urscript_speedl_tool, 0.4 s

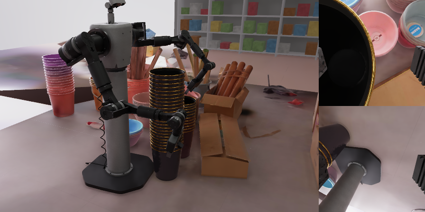R 68 773 1395, -15 91 38, -39 30 -87, 80. L 248 703 2286, -47 82 32, 56 0 83, 80. Camera 1252, 0 34 94, 100 0 0

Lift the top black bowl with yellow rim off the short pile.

speedl(in_tool([-0.023, -0.093, 0.211, 0.31, -0.36, 0.10]), a=5) # right
rq_move(0) # right
speedl(in_tool([0.000, 0.000, 0.000, 0.00, 0.00, 0.00]), a=5) # left
rq_move(0) # left
